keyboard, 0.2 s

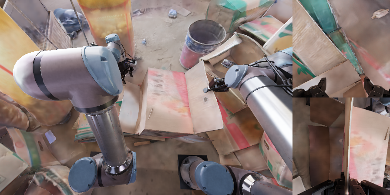R 305 550 296, -60 80 3, -80 -60 5, 4. L -146 755 498, 17 94 -29, 55 15 82, 80. Camera 945, -1 91 42, 100 1 0

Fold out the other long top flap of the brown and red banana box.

R> d1 f1 w9 x4 L> d3 r2 s5 i2 e1 l3 x1
